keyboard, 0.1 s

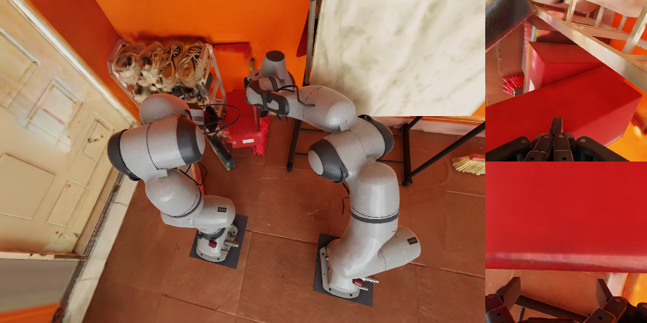R -25 959 715, -21 97 8, -8 -9 99, 88. L -235 976 682, 47 75 45, -7 -48 87, 0. Camera 1326, -11 91 41, 99 12 0

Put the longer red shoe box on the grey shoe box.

R> d4 f2 w3 x1 L> d2 r1 w1
